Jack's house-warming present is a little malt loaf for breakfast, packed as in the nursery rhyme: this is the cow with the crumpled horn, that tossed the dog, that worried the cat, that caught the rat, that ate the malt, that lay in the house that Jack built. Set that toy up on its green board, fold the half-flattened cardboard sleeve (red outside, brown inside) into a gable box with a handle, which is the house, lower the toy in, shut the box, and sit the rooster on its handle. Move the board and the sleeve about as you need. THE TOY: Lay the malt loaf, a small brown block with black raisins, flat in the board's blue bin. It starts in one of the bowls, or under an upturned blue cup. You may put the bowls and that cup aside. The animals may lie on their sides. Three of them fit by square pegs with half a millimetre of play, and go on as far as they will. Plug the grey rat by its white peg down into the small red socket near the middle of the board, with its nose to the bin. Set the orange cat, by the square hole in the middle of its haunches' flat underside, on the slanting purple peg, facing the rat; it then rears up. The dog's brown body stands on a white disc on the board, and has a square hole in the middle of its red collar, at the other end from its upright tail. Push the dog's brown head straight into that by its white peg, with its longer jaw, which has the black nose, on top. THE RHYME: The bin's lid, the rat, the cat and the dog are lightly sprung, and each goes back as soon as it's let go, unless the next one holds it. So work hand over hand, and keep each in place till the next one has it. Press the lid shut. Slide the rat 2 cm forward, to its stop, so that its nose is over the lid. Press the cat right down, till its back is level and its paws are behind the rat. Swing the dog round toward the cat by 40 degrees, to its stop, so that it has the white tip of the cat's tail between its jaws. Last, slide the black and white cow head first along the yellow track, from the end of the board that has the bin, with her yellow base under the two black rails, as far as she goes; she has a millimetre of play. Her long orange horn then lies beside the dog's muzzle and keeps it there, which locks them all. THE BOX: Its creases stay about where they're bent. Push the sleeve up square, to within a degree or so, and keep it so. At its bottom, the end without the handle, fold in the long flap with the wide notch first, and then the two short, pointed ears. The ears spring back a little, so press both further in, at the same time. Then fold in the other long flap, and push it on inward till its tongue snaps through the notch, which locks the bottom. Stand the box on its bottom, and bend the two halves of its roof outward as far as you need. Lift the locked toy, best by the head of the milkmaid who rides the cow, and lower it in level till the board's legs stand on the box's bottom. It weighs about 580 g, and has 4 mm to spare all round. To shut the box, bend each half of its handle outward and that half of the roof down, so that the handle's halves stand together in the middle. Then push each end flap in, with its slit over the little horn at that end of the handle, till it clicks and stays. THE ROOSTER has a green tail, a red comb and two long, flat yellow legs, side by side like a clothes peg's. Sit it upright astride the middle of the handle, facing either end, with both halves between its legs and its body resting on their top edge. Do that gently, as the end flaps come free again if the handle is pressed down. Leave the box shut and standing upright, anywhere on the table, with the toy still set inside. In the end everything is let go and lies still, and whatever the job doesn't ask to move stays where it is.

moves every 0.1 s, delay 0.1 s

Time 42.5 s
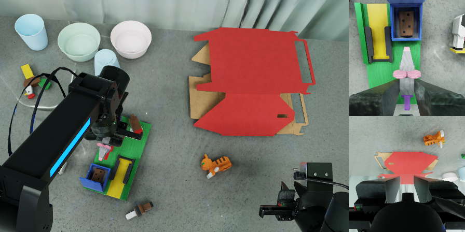C566 R572665285498571571400499497025 L473697319502600497405503530020

L501506502
L501506501
L501507501
L500508500
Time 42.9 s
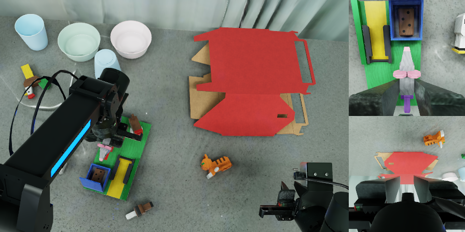C566 R572665285498571571400499497025 L474698320502600498405503530020

L500507499
L500507499
L500508499
L500507499
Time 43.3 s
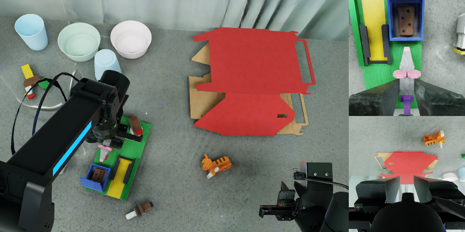C566 R572665285498571571400499497025 L474700320502600498405503530020

L500504499
L500502499
L500502499
L500503499
L500502499
L500502500
hold
L500502499
R487504505497491497519 L500501500500500500514
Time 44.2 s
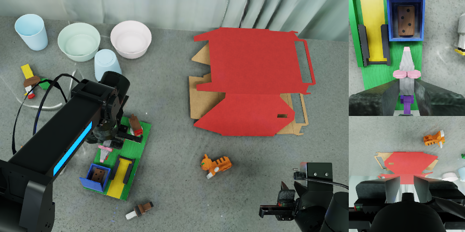C566 R572665285498571571400499497025 L474701320502600498405503530020

R475508510493481493519 L500500500500500500508
R464513513490472489511 L500496500500500500508
R460516512489469488500 L500490501
R456518510489467487500 L500475501
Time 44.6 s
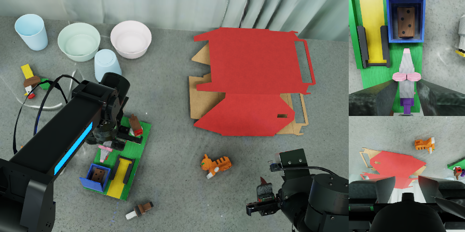C566 R561669289486578561405508468044 L474702319502600497405503530029

R455520508490466487500 L499461501
R454522504491465487500 L485450501506498497500
R455523502491465488500 L470447499511495495500
R454524498491465489500 L458449496515492493500
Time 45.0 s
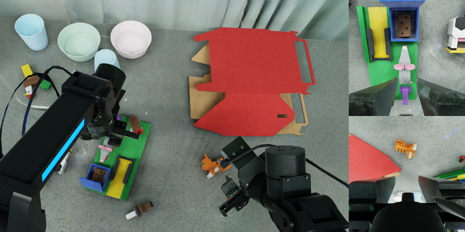C566 R546675292477586545426514435044 L470689318503600500404503528029

R453526495492465489500 L456452495518492493500
R452528490492464490500 L457456488520493493500
R453529488492464490500 L457459484521493494500
R454529484492464491500 L458463477522493495500
